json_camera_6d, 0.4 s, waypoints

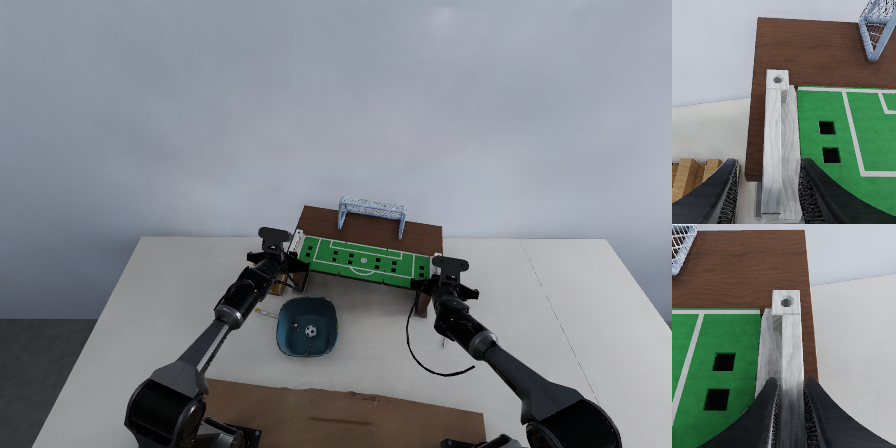R 281 145 867, 16 -22 96, 98 16 -12, 12. L -136 82 886, 14 -19 97, 98 17 -11, 35. Camera 987, 1 -66 -75
{"right": {"position": [0.281, 0.145, 0.867], "rotation": [0.126, -0.962, -0.242, 0.980, 0.159, -0.122], "gripper": 0.012}, "left": {"position": [-0.136, 0.082, 0.886], "rotation": [0.143, -0.967, -0.211, 0.979, 0.169, -0.112], "gripper": 0.035}}

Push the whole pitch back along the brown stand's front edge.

{"right": {"position": [0.281, 0.145, 0.867], "rotation": [0.126, -0.962, -0.242, 0.980, 0.158, -0.122], "gripper": 0.008}, "left": {"position": [-0.133, 0.072, 0.880], "rotation": [0.131, -0.961, -0.245, 0.980, 0.163, -0.116], "gripper": 0.034}}
